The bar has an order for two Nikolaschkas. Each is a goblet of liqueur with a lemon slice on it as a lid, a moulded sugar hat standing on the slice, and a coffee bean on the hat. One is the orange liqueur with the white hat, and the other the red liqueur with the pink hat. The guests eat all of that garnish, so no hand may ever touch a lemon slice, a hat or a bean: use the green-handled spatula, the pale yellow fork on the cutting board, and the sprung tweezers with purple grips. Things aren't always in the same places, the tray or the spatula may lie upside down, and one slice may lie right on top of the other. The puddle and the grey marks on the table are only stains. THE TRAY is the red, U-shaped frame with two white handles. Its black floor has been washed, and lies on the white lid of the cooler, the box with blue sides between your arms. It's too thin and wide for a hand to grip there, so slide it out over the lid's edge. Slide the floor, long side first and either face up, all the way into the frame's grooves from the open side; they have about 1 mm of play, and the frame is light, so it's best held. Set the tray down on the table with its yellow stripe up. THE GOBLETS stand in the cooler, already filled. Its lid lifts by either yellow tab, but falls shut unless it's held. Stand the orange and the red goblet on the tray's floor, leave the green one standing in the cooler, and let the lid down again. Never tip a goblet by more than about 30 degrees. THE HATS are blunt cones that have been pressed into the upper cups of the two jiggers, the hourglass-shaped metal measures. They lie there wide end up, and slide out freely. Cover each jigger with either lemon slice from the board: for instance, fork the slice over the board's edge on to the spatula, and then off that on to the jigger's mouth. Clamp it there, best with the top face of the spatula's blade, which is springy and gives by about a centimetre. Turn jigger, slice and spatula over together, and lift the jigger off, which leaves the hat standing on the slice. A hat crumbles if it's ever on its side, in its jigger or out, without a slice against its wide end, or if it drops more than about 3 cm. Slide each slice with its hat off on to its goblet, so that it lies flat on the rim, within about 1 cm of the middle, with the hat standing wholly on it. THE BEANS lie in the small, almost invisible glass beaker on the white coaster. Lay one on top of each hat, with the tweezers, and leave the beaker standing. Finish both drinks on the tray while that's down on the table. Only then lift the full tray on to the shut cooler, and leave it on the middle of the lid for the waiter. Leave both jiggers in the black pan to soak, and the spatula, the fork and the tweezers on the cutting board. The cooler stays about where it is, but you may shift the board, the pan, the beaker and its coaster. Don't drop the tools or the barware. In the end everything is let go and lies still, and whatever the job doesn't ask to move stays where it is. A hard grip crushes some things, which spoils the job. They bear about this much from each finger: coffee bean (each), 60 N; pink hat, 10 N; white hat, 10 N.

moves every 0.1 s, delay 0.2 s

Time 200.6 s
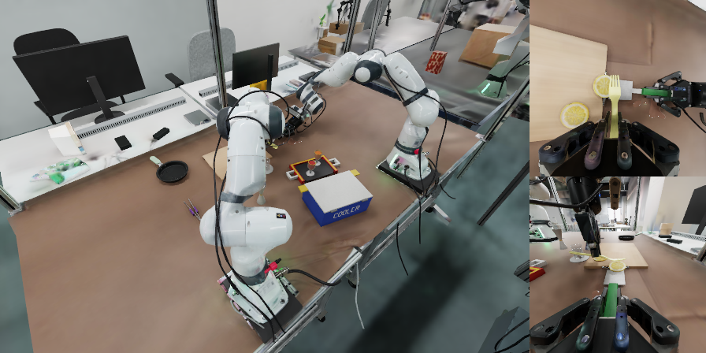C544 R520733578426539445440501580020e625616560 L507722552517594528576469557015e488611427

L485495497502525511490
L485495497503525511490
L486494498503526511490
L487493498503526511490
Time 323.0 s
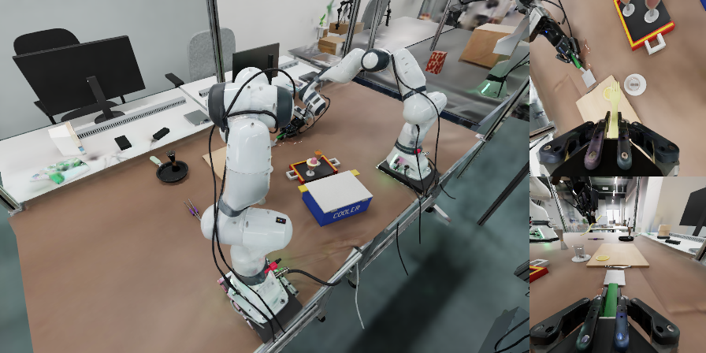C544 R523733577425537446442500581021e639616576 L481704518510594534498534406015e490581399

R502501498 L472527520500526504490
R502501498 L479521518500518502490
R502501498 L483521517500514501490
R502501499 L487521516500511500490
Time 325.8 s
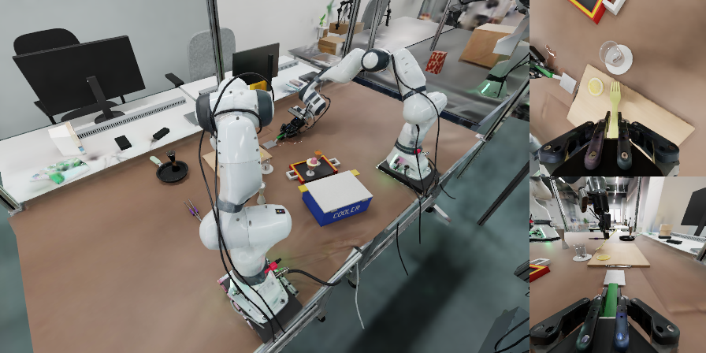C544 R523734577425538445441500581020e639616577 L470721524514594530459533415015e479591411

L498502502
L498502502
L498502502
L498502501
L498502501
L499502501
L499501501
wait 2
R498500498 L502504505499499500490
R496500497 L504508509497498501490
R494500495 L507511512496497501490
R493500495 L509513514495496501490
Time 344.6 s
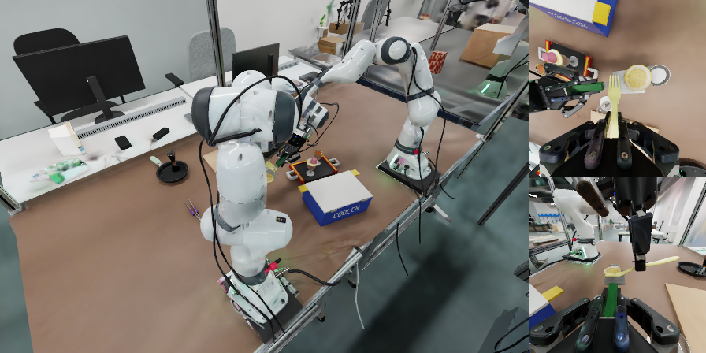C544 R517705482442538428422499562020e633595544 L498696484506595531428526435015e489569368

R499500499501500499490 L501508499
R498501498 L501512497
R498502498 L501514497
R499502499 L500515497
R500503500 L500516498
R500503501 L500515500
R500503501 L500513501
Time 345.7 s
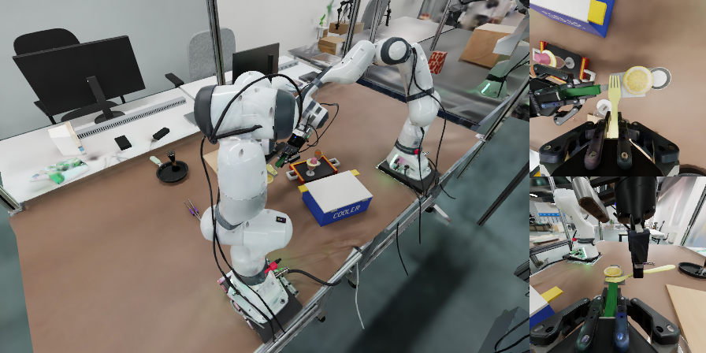C544 R517706481442539428421498562020e632595544 L499701483506595529428525435015e490569372

R500497500 L500507500
R501496501 L499505500
R501497501 L499504500
R501497501 L499504499
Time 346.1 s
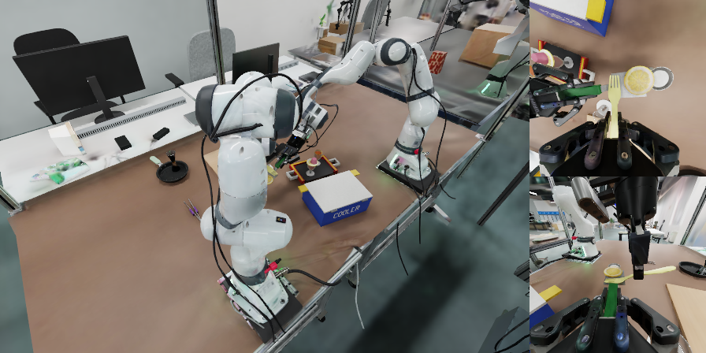C544 R516706481443539428421498562020e632595543 L499703483506595530428525435015e490570373

R501497500 L499503499
R501497500 L499503499
R502497500 L499503499
R502497500 L499503499
R502497500 L499503499
R502497500 L500503499
R502497500 L500503499
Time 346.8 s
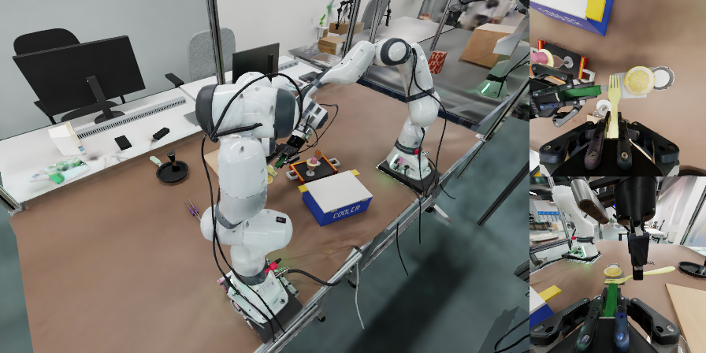C544 R516706481442539428421498562020e632595543 L499703483506595530428525435015e490570373

R502497500 L500502499
R502496500 L500502499
R502496500 L500502499
R502496500 L500502499
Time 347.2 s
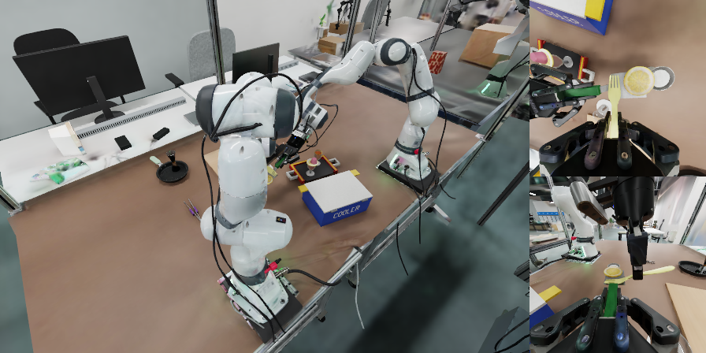C544 R516706481442539428422499562020e632595543 L499703483506595531428525435015e490570373

R502496500 L500502499
R502496500 L500502499
R502496500 L500502499
R502497500 L500502499
R502498500 L500502499
R502499501 L500502499
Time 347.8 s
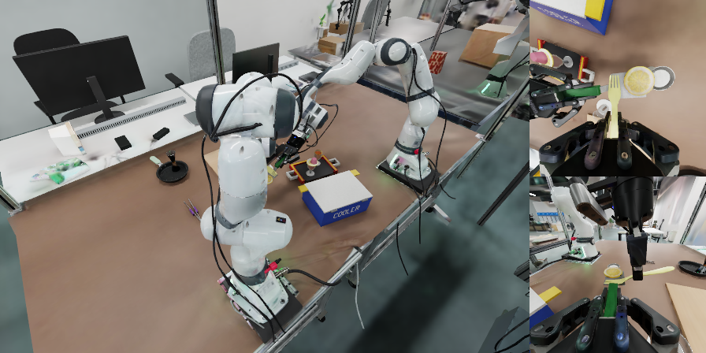C544 R516706481442539428422499562020e632595542 L499703483506595531428526435015e490570374

R502499501 L500502499
R502499501
R502499501
R502499501
R502499502
R502499502
R501499501
hold
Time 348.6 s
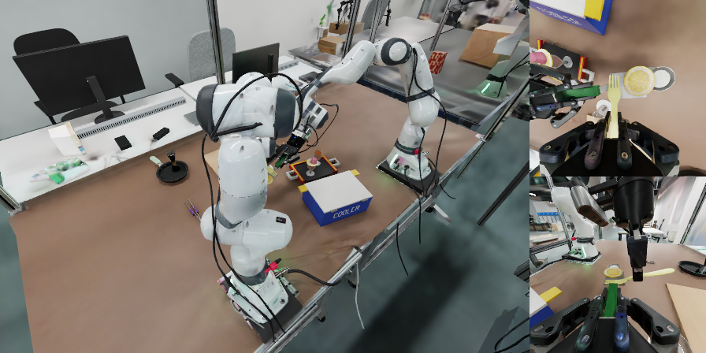C544 R517705481443539428422499562020e632595542 L499704483506595531428525435015e490570374

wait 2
L497500496
L494500492
L491500489
L489498486
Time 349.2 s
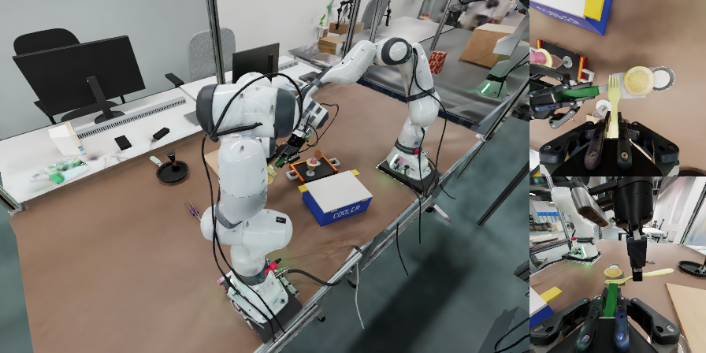C544 R517705481443539428422499562020e632595542 L498704483506595530429525435015e490570374

L489496485
L489494484
L492492487
L493490487
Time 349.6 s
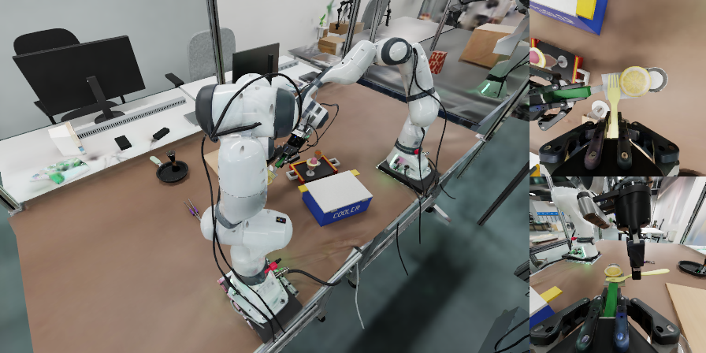C544 R517705481443539428422499562020e633595542 L495706480505595529429524434015e490570373

L494489488
L494488488
L494488488
L493488489503502500490
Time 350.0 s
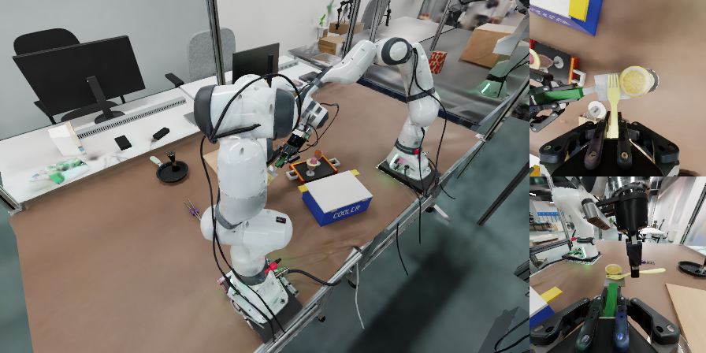C544 R517705481443539428422499562020e633595542 L493707477505596529429524434015e489569372

L493488489503502500490
L495488491
L498488493
L501487496
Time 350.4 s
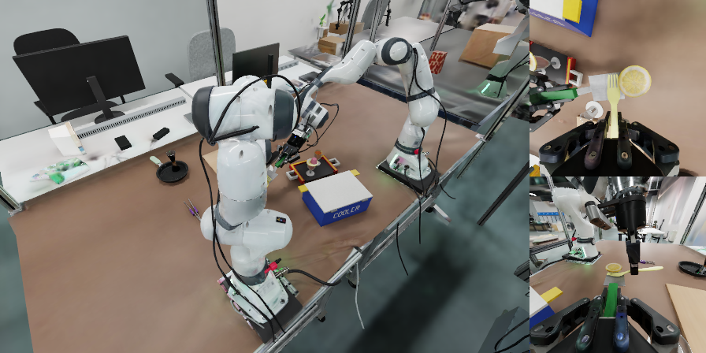C544 R517705481443539428422499562020e633595542 L491707474505595529428524434015e489569370

L502487498
L502487499
L502487499
L502487499
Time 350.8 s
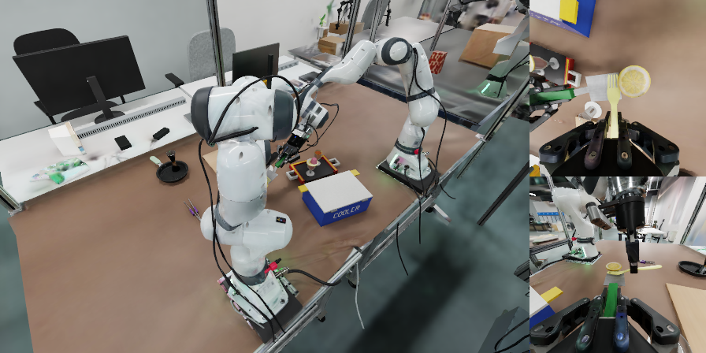C544 R517705481443539428422499562020e633595542 L491707474505595529428524435015e488569369

L502488498
L502491498
L502494499
L501497500
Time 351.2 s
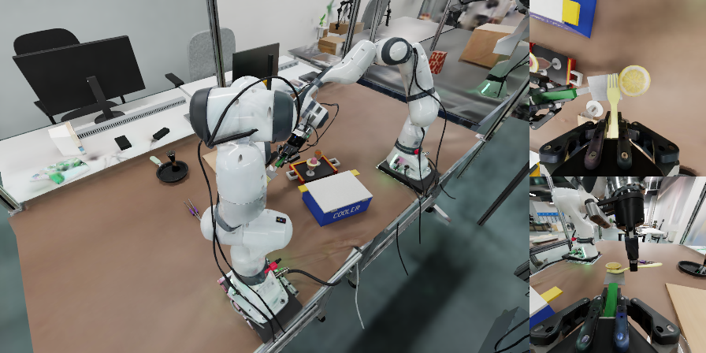C544 R517705481443539428422499562020e633595542 L491705474505595531428525436015e488568367

L500498501
L500498501
L500498502
L500498502
L500498502
L500498502
L500498502
L500498502
L500498502
L501498502
L501498502
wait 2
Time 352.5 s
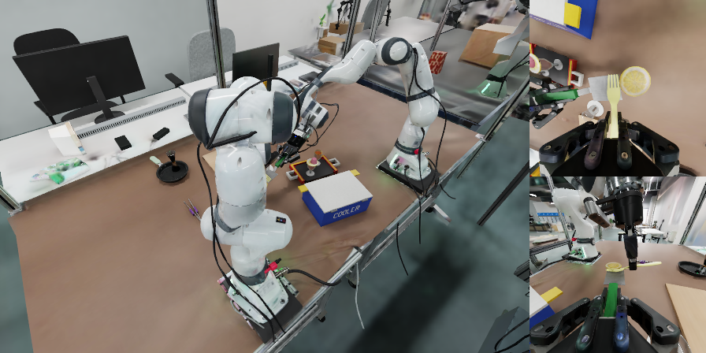C544 R517705481442539428422499562020e633594542 L491704473506595532428526436015e488568366

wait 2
L503487505499498499490
L505475509499497499490
R507499511 L500474513498489497490
R513497522 L494478515497482496490
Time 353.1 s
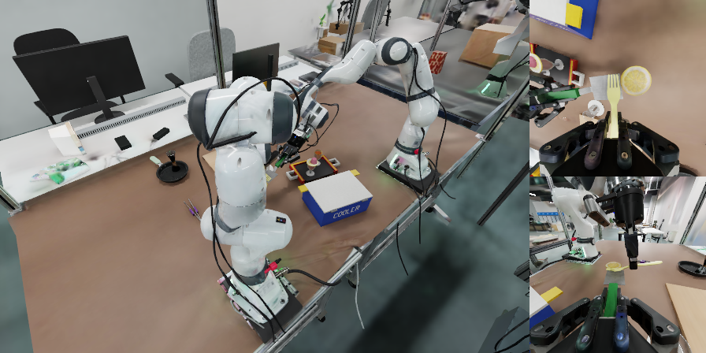C544 R517705481443539428422499562020e633594542 L492702474507595531428526436015e488568365

R520494534 L486488515497476495490
R526490542 L483497515496474495490
R529484543498499500490 L482502515495473495490
R530481541497500498490 L482505517495473495490
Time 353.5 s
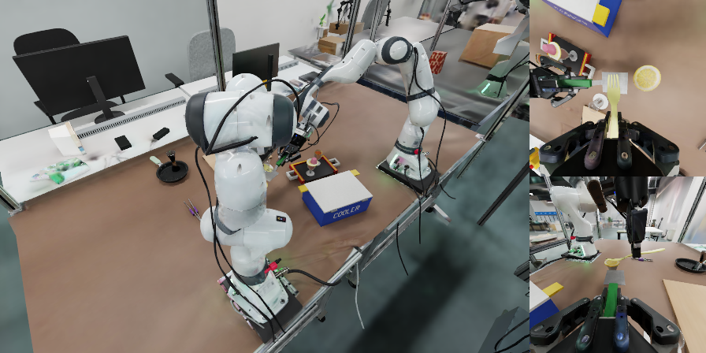C544 R519706488442540429423499563020e635593544 L490695478507595532444530423015e488568362

R525478530492503493490e527476495 L482508520495472495490
R519475520487505489490 L482510521495472495490
R514473512484507486490 L482512522495472495490
R511472509482508485490 L482513523495472495490
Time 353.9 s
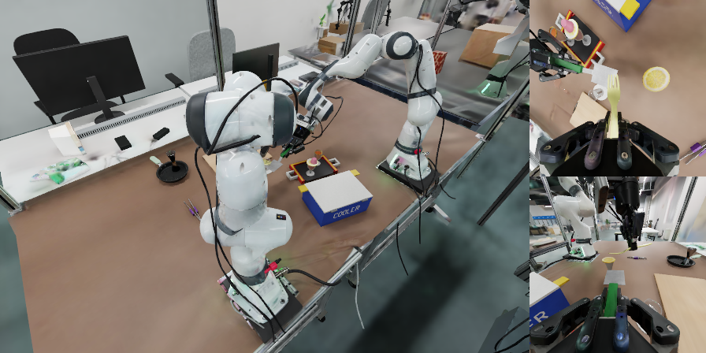C544 R525702499440538429426507567020e641589546 L486693481506595531469531410015e488568364

R509472510481508484490 L482513523495472495490
R509472511480509484490 L482512523495472495490
R508472513480510485490 L482512522495472496490
R508472513480510485490 L481512522495472496490
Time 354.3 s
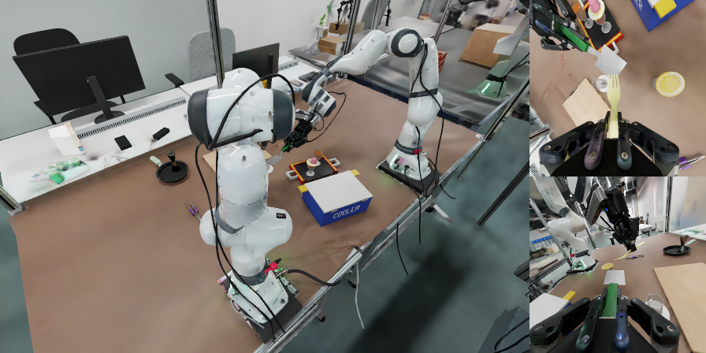C544 R526696501439534429435531570020e645585545 L482693486504596529497529404015e487568368

R508471512480510485490 L481512522495472496490
R507470511480511485490 L480512522495472496490
R506469511480511485490 L480512523495472496490
R505469511479512485490 L479513523496471496490
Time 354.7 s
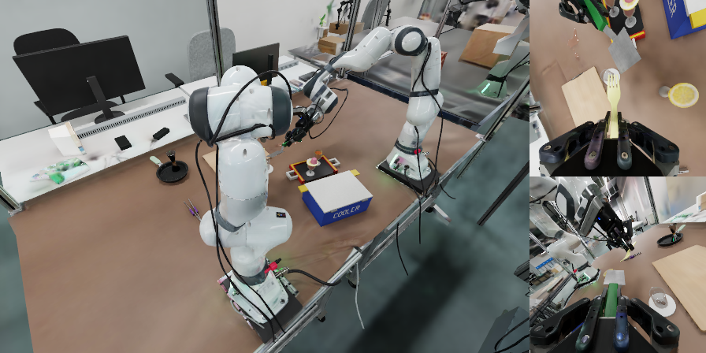C544 R527691505437531429449553568021e649583544 L478693490503596527525526407015e487569372

R505468511479512485490 L478513523496471497490
R505468511479513486490 L477513522496471497490
R505468511479513486490 L477513522495471497490
R506469511479512486490 L477513522495472497490
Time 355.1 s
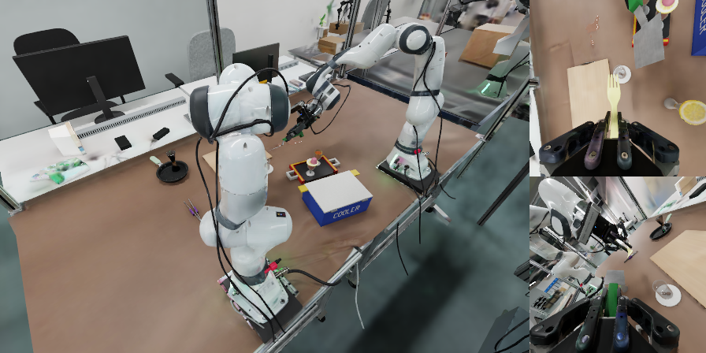C544 R527685508434528430467573560021e652580543 L474693495501597526551522417015e486571377

R506470512479512485490 L477513522495472497490
R506471514479512486490 L477514522496471497490
R505473515479511486490 L478514522496471497490
R506474516478511487490 L478515522496471497490
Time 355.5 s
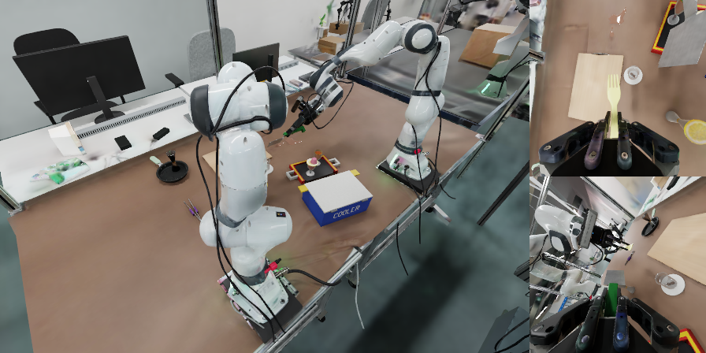C544 R528679511430526433487587547021e656578540 L469693499500597524573516434015e485572382

R505477517477511487490 L479516521496471497490
R505478518477510487490 L480517521496471497490
R505481519477510487490 L481519520496471497490
R505481521477510488490 L482520520496471497490
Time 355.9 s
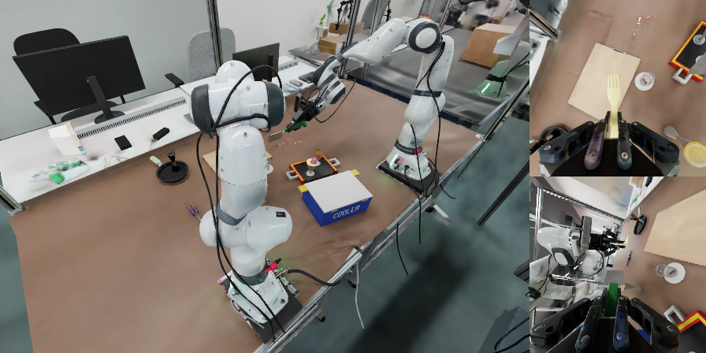C544 R529675515427523435505596529021e659576539 L465693503499598522589510456015e484574386

R505483522476510488490 L484522520496471497490
R506484523476509488490 L485524519497471497490
R506486525475509489490 L487526518497471497490
R505486526475509489490 L488528517497470497490
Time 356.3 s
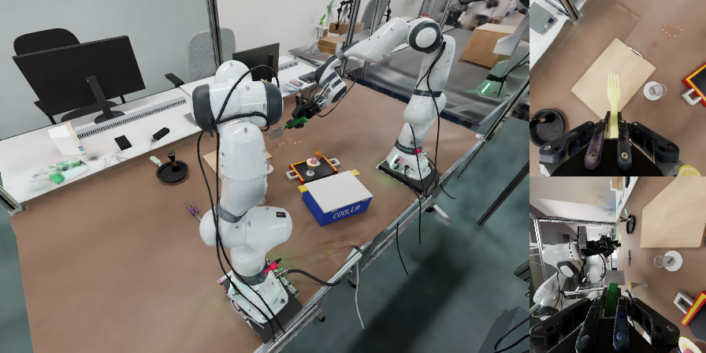C544 R530674521425520437521598506021e660576540 L460695507498598520598506482015e483576391

R505487527475509489490 L489529516497470497490
R504488526475509489490 L489530516497470497490
R503489526475509489490 L489532515498470498490
R503490526475509489490 L489533514498470498490
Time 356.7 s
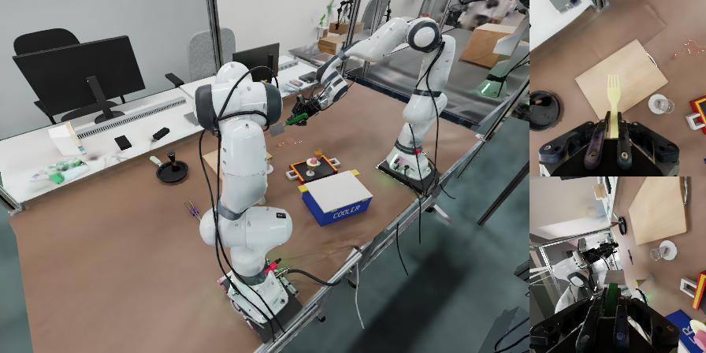C544 R531673527423517439534592482021e661576541 L458699510496598518599502510015e484579396

R502490526475509489490 L489534514498470498490
R502491526474509490490 L489534514498470498490
R502491527474508490490 L488534515498470498490e498522529
R502492527474508490490 L488534514498470499490e498523529
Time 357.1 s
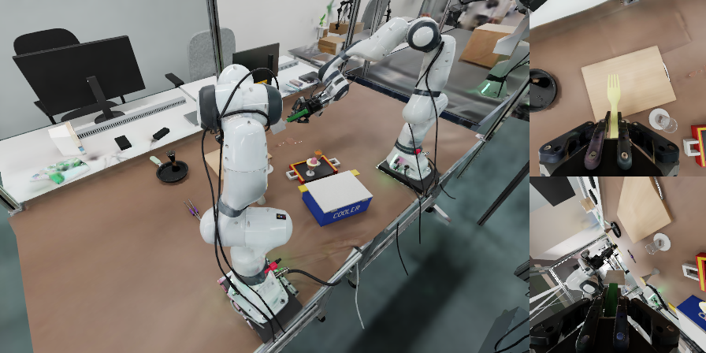C544 R532672534420514442543580459021e662576543 L456704512495599516593498538015e484582401

R502492528474508490490 L488534514499470499490
R501492527474508490490 L487535513499470499490
R501492527473508491490 L486535513499470498490
R501492527473508491490 L486535513499470498490
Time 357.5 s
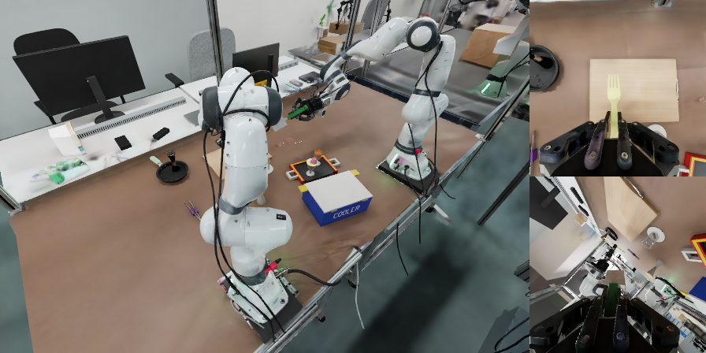C544 R534672541417512445549562439021e663576545 L454709514494599514578496562015e484585406

R501493527473507492490 L487535514498470499490
R501493528473507492490 L488536513498470499490
R500493522479505495490 L491530511498478500490
R500493521481505496490 L491530509498480500490
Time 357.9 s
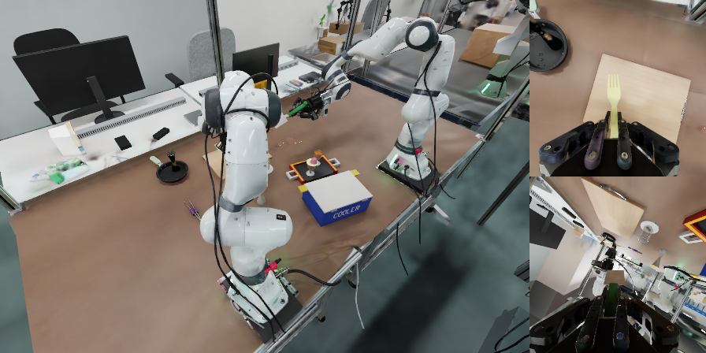C544 R535672547415509448551540424021e663577547 L452715516493599512557494582015e485589410

R499493519481504496490 L491528508498481500490
R499492519482504496490 L491527507498481500490
R498492516486504498490 L492524505498485500490
R498492516487503499490 L492524505497487500490
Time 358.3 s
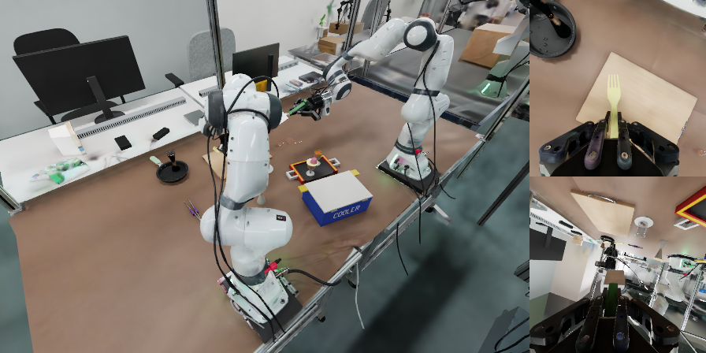C544 R536672551414507450550523417020e663578549 L451718518493599511542493590015e485592413

R497491516487503499490 L492525504497486500490
R497491517486503499490 L492526505497485500490
R497492518486504499490 L491527505498485500490
R497492517487504499490 L492526505498487501490
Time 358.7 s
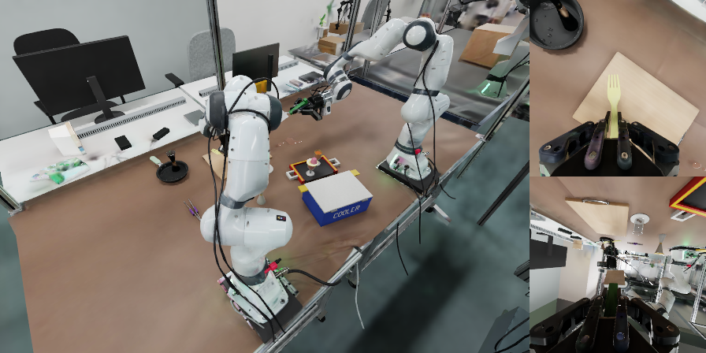C544 R536672553413506451549512414020e663578550 L450720519493599510532493595015e486594415

R496492514490503500490 L493524503498490501490
R496492511493502502490 L494521502498493501490
R496491510495502503490 L494519502498495501490
R496491510496502503490 L494518501498495502490
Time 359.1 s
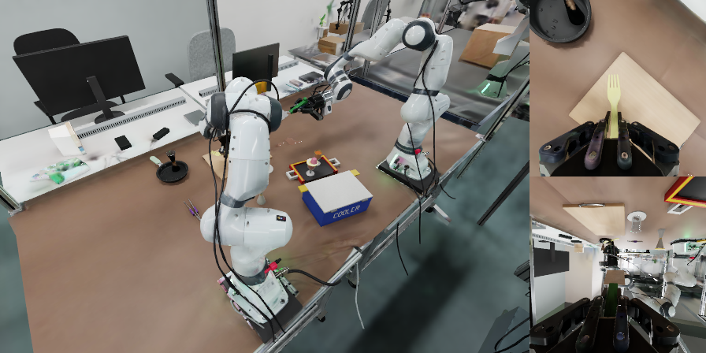C544 R537672555412505452548505412020e663578550 L450722520494599509524492597015e486596417

R496491510496502503490 L494518501497496502490
R496491510496502503490 L494518501497496502490
R496491510496502503490 L494518501497496502490
R495491509496502503490 L493518501498496502490
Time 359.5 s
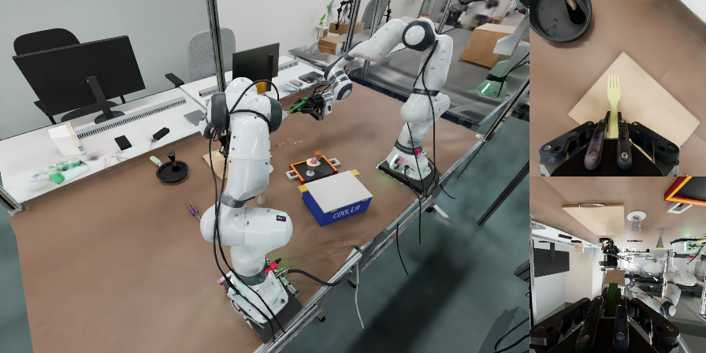C544 R537672555412505452548505412020e663578551 L450722520494599509524492597015e486596417

R495491509496502503490 L493519500498496502490
R496493508497501502490 L493519500498496502490
R496495507497501501490 L494519500498496502490
R496495507497501501490 L494519500498496502490
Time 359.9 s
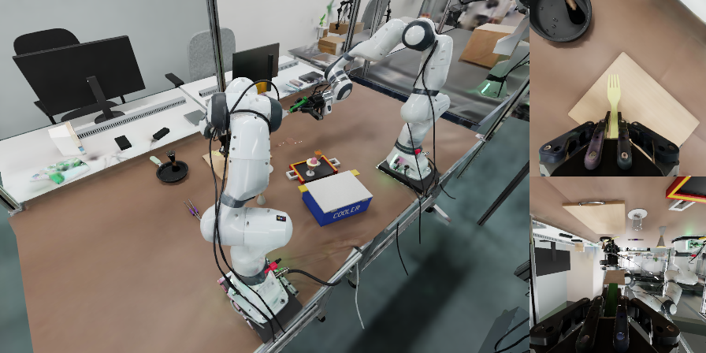C544 R536671556412503453547504412020e663578551 L450722520494599509523492597015e486596417

R496495506497501502490 L494519500498496502490
R496495506 L494519500498496502490
R496495506 L493519500498497502490
R496495506 L494517501498498502490
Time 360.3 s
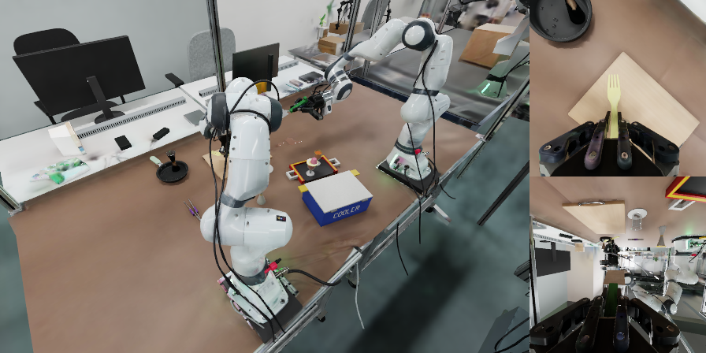C544 R536671556412503453547503412020e663578551 L450722520493599509523493597015e486597417

R496495507 L495512502
R496496506 L496507503
R497497504e496501499 L496504502
R497498502e497500498 L497503501
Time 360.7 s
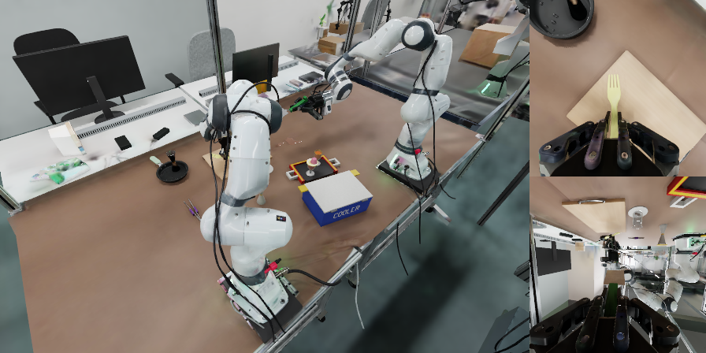C544 R536671557412501453547503412020e663579551 L449726520493599507522494597015e486599419

R497498501 L497503501
R497498499 L497503501
R496498498 L497503500
R496498498 L497503500
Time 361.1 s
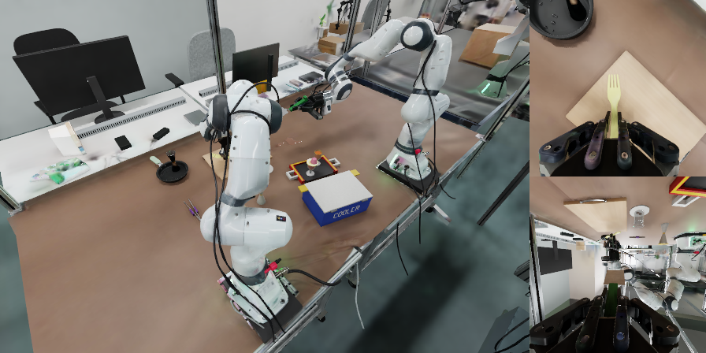C544 R536671558411500454546503411020e663579551 L449726520493599508522494597015e486599419

R497498498 L497504500
R497498499 L497504500
R497498499 L497504500
R497498499 L497504500
R497498499 L497504500
R497498501497500498490 L497510501499497501490
R498498504495500497490 L497515501500496500490
R499499505494501497490 L497517502500496500490
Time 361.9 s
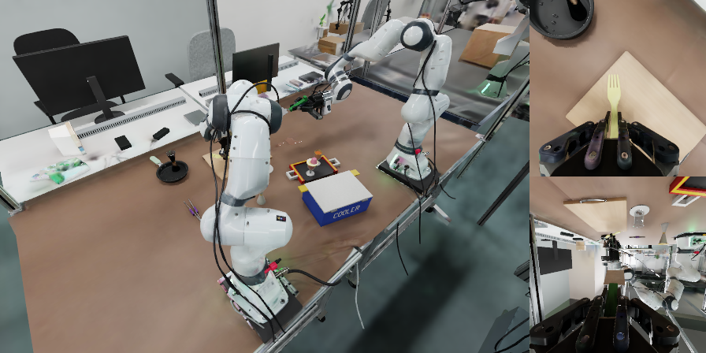C544 R536670558411500454546502411020e663579551 L448726520492599507520495598015e486599419

R500500506494501497490 L497516503500496500490
R500500504495501498490 L498513504501496500490
R500500503496500499490 L498511505
L499510505
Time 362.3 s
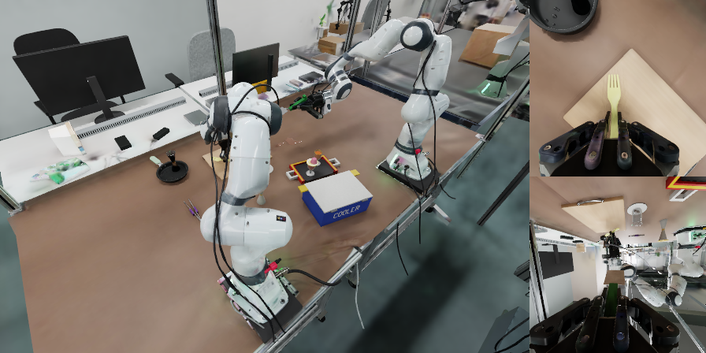C544 R536670560411500454546495411020e663579551 L448731520492600505516496599015e486602421

L499507504
L499507504
L500507504
L500506504
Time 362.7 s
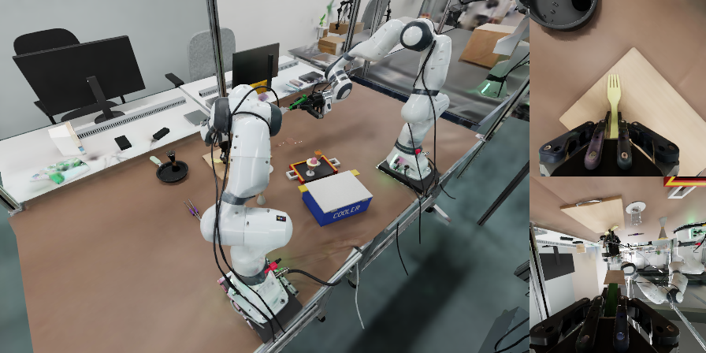C544 R536670560411500454545493411020e662579552 L448734520491599505516497599015e486603422

L500504504
L500503504
L501501504
L501501504
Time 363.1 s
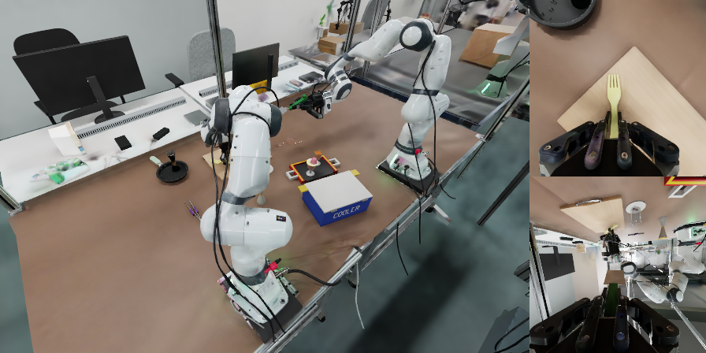C544 R536670560411499454545493411020e662579552 L447735520491599505515497599015e486604423

L501501503
L501501503
L501501503
L501501503
L501501503
L501502502
L501502501
hold
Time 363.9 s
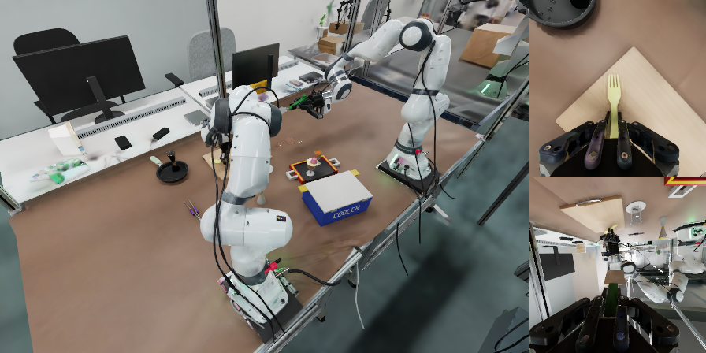C544 R536670560411499454545493411020e662579552 L447735521491599506515495599015e486604423

hold
hold
hold
hold
hold
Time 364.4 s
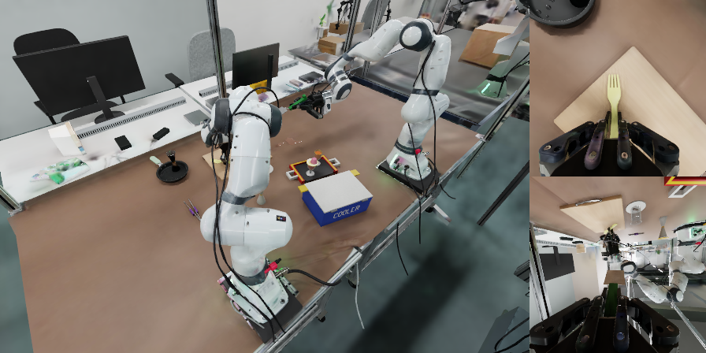C544 R536670560411499454545493411020e662579552 L448735521491599506514495599015e486605423

hold
hold
hold
hold
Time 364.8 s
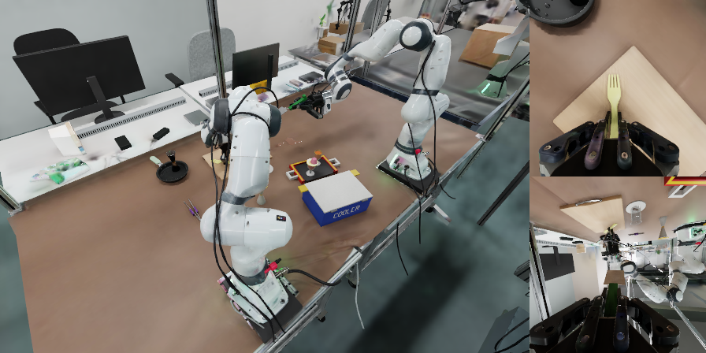C544 R536670560411499454545493411020e662579552 L448735521492599506514495599015e486605423

L500499499500501500519
L500499499500501500519
L500499499500501500519
L500499499500501500511
